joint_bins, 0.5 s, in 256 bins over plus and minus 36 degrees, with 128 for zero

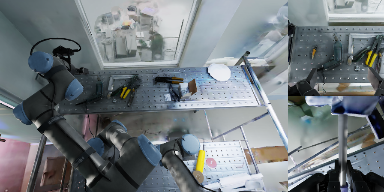R joints -254 -129 -132 -10 90 37, -451 -273 301, 0 0 -100, 37 93 0, 15. L joints -45 -54 -110 -84 71 39, 375 346 881, 49 2 -87, 2 -100 -1, 88. Camera -117 -4 1531, 46 -2 -89, -4 -100 0

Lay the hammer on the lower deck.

30 41 137 206 128 150 1 128 128 128 128 128 128 255
